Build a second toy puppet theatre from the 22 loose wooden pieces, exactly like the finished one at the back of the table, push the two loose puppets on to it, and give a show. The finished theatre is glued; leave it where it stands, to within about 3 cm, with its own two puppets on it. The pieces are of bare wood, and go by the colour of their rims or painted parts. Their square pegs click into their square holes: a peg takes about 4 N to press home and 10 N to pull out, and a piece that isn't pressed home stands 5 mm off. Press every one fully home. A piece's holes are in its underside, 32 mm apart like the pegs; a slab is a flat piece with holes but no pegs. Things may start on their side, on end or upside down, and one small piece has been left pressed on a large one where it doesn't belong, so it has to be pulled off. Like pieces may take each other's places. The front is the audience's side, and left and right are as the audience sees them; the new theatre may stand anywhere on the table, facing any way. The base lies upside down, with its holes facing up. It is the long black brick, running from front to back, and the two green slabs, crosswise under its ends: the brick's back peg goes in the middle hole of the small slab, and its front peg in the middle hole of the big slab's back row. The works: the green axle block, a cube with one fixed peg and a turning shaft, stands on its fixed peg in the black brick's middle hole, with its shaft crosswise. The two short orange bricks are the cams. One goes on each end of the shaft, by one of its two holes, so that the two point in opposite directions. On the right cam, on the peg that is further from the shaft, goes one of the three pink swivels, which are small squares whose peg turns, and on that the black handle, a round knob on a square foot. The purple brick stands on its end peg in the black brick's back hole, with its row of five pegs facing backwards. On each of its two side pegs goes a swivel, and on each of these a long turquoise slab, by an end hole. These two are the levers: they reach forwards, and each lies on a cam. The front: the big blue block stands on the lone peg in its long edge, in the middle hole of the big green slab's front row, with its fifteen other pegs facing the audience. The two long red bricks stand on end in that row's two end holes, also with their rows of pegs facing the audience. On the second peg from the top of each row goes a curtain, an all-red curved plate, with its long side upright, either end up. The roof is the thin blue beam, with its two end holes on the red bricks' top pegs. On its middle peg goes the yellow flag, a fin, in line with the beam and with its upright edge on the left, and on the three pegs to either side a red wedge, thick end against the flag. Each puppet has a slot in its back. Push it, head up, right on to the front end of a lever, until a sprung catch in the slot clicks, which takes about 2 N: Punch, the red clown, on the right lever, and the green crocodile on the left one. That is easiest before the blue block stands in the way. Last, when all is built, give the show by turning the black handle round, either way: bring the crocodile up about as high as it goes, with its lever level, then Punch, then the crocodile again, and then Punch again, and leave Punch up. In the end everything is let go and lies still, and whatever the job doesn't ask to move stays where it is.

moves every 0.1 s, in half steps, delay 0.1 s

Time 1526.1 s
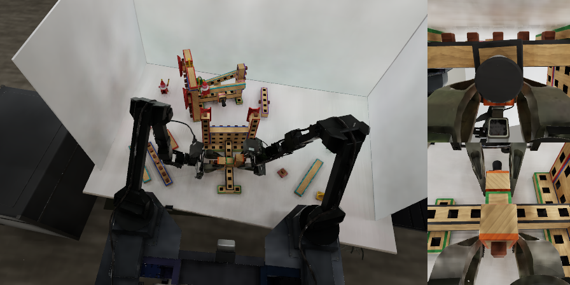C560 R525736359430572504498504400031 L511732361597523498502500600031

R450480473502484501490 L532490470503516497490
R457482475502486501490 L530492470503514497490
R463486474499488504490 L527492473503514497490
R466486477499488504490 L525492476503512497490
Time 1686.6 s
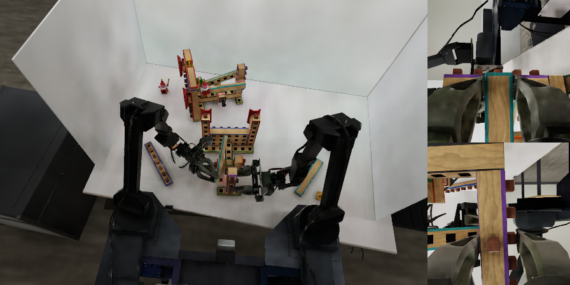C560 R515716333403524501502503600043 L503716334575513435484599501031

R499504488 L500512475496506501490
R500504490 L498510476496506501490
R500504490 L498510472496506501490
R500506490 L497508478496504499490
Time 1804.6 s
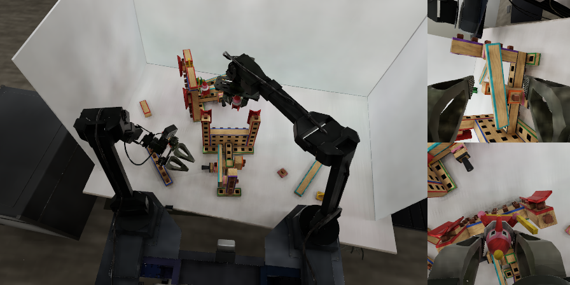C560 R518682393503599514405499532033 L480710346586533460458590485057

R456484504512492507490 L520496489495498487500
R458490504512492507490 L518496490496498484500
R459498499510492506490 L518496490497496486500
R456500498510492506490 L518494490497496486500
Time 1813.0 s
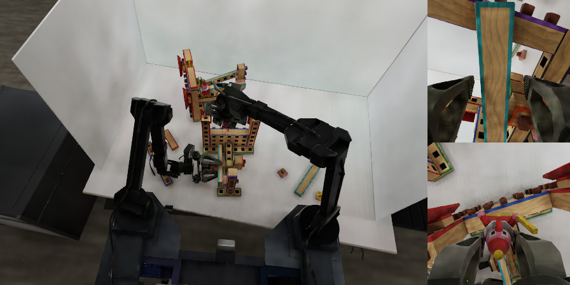C560 R511704385503599516405498530033 L508723349600501499499595470057

R478460509510494508490 L504484499
R476458510510494508490 L504484499
R475460508510494508490 L503484497
R476460510510494508490 L503484495
R476460510510494508490 L503484497
R476460510510494508490 L503484497
R476460510510494508490 L502484500
R478458509510494508490 L503484497
R476458510512492507490 L501484498
R475460508510492508490 L503484497
R474458510511494510490 L503484497
R473458508511494510490 L503484497
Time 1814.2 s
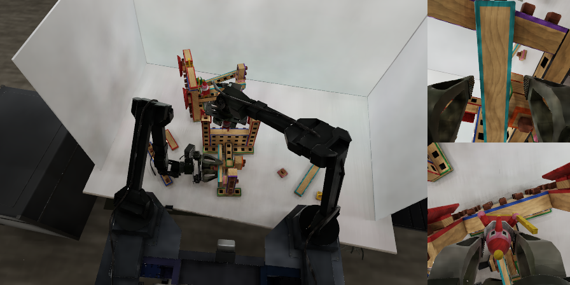C560 R511704385503599516405498530033 L509723349600501499499595470057

R476460510510494508490 L503484495
R476460510510494508490 L501484498
R476460510510494508490 L503484497
R476460510510494508490 L503484497
R475458508510494508490 L503482497
R476460510510494508490 L503484497
R476460510511494510490 L501484498
R476460510510494508490 L503486495
R476460512510494508490 L503484495
R475460508510494508490 L503484497
R474460510511494510490 L504484499
R476458510511494510490 L503484497
R476460510510494508490 L503484497503502495460
R476458510510494508490 L503484497503502495460
R476458510510494508490 L503484495503502497460
R476460510510494508490 L503488495504502499470
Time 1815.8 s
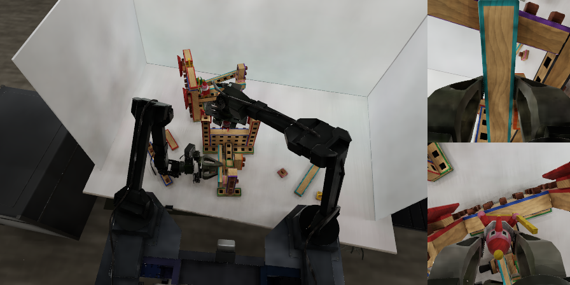C560 R511704385503599516405498530033 L509722350600500499500595470031

R476460510510494508490 L503490493502502500470
R475460508510494508490 L503490495504502499470
R474458510511494510490 L503490495
R474458510512492509490 L503488495
R474458512512494509490 L503488493
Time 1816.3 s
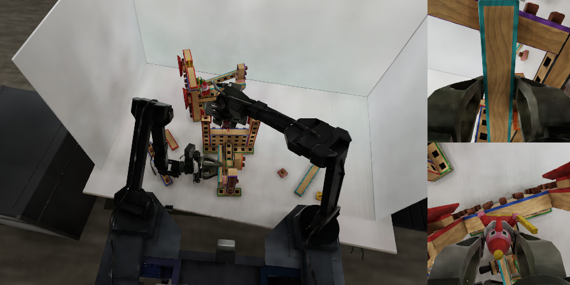C560 R511704385503599516405498530033 L509722350600500499500595470031

R476460510510494508490 L503488495
R478458509510494508490 L503488495
R477460507510494508490 L503488495
R475460508510494508490 L503488493
R478460509510494508490 L503488493
R475460508510494508490 L503490495
R475460508510494508490 L503490493
R475458508510494508490 L503488495
R474458510511494510490 L503488495
R475458508510494508490 L503488495
R475460508510494508490 L501490496
R473460508510494508490 L503488493
R473458508510494508490 L503488493
R475460508511494510490 L501490496
R473460508511494510490 L503488495
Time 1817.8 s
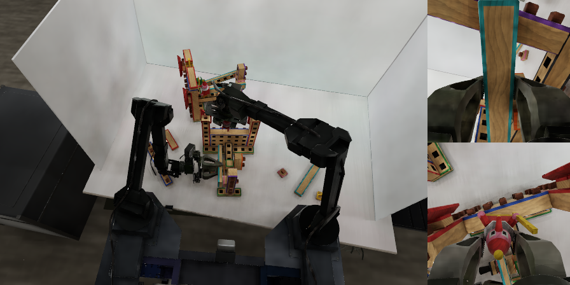C560 R511704385503599516405498530033 L509722350600500499500595470031

R475458508510494508490 L503488495
R475458508510494508490 L503488493
R475460508510494508490 L503488495
R476460510510494508490 L501488496
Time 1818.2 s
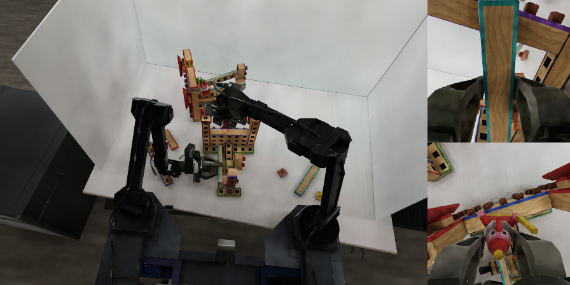C560 R511704385503599516405498530033 L509722350600500499500595470031

R476460510511494510490 L503488493
R473460508510494508490 L503488495
R476460510510494508490 L503488493
R478458509510494508490 L501480496516502498490
R475462508510494508490 L501472498530502497490
R477462507510494508490 L500470498536500498490
R476460510510494508490 L500470498536500498490
R476460510510494508490 L499470496536500498490
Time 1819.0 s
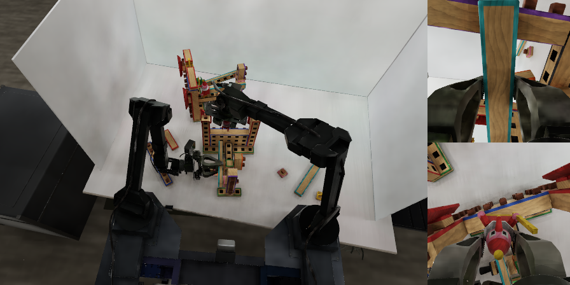C560 R511704385503599516405498530033 L509719350600500498500599486031

R476458510511494510490 L499470494536502498490
R473458508511494510490 L499468496538500497490
R475460508510494508490 L498468492536502498490
R476458510510494508490 L500476492524502496490
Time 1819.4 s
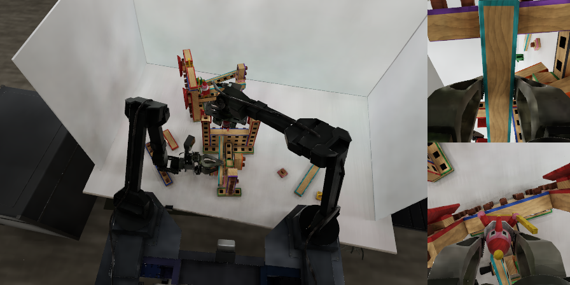C560 R511704385503599516405498530033 L509715351600500498500600509031

R478458509510494508490 L499482494512500497490
R473458508511494510490 L499488494
R473460508510494508490 L499488496
R476462510510494508490 L499488496
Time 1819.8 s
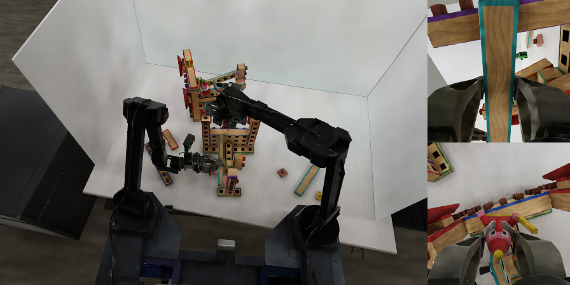C560 R511704385503599516405498530033 L509714350600500498500599515031

R476460510510494508490 L499490494
R476458510511494510490 L501490496
R476458510510494508490 L501490496
R476460510510494508490 L499490496
R475458508510494508490 L499490496
R476460510510494508490 L500490498
R474460510511494510490 L499490496
R473460508511494510490 L501490496
R473460508510494508490 L499490494
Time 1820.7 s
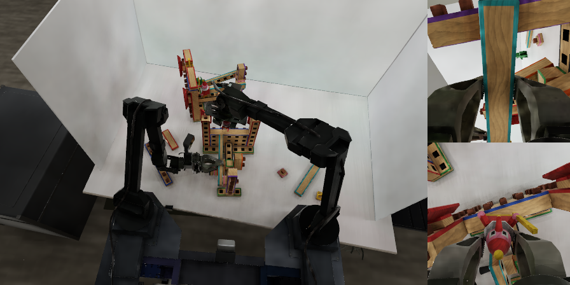C560 R511704385503599516405498530033 L509714350600500498500599516031

R476460510510494508490 L501490496
R478460509510494508490 L499490496
R476460510510494508490 L499492494
R475460508510494508490 L501488496
R475460508510494508490 L501490496
R476458510511494510490 L501492494
R476460510510494508490 L501492494
R478458509510494508490 L501490494
R476460510510494508490 L499490496
R475460508510494508490 L499492496
R475460508510494508490 L501490496
R472458504511494510490 L501492494
R469456499509494510490 L501490496
R466454496509494512490 L499490496
R465456492509494512490 L499492494
R468456493509494512490 L501490494
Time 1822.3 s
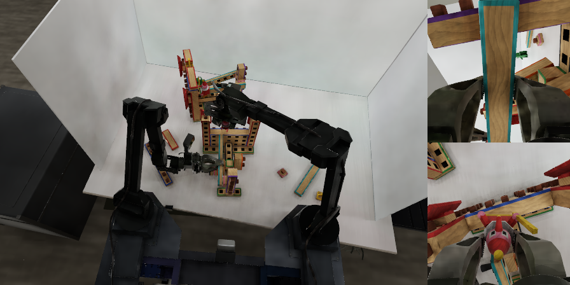C560 R510704384502599516405497530033 L509714350600500498500599516031

R468456493509494512490 L501490496
R468456493509496510490 L499492496
R467454491509496512490 L499490496
R467456489507494513490 L499490496
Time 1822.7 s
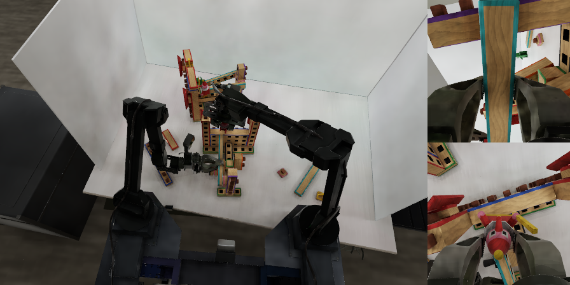C560 R508703382500599515405495531033 L509714350600500498500599516031

R470456497509494510490 L501490496
R472460496508494508490 L499492496
R477462499508496508490 L499490496
R477462497508494508490 L499492496
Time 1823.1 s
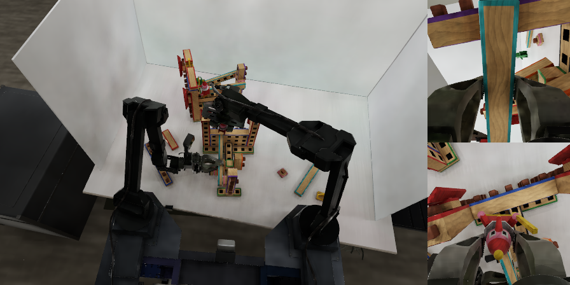C560 R507702380499599515405495531033 L509714350600500498500599516031

R476462495511494510490 L499490496
R476464493509494510490 L501492496
R476464495510494508490 L501492494
R477464497508494508490 L499490496
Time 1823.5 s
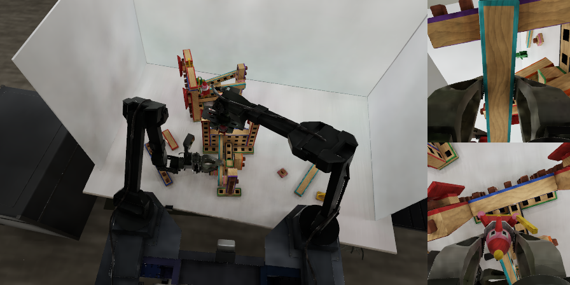C560 R507702379499599515405494531033 L509714350600500498500599516031

R475462498510494508490 L499492496
R475462498510494508490 L501490494
R475466498508494508490 L501490496
R477464499509494510490 L499492494
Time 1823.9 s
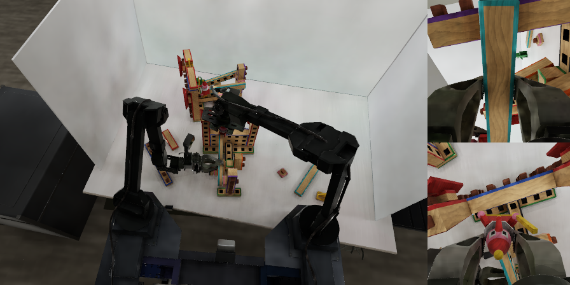C560 R507703377499599515405495531033 L509714350600500498500599516031

R477466497509494510490 L499490496
R475464500511494510490 L499492496
R475464498510494508490 L501490496
R479466497508494506490 L501492494
